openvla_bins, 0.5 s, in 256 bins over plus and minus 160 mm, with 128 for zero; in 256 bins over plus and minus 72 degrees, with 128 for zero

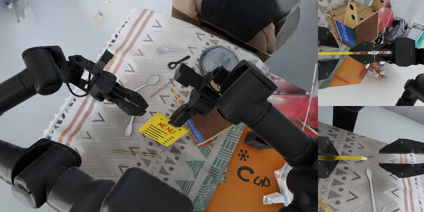R 49 52 822, -53 49 69, 21 -72 67, 7. L -55 9 807, 82 50 27, -22 73 -65, 21. Camera 1035, 0 -21 -98

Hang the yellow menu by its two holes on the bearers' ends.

130 133 127 129 128 126 0 127 125 131 128 127 127 55
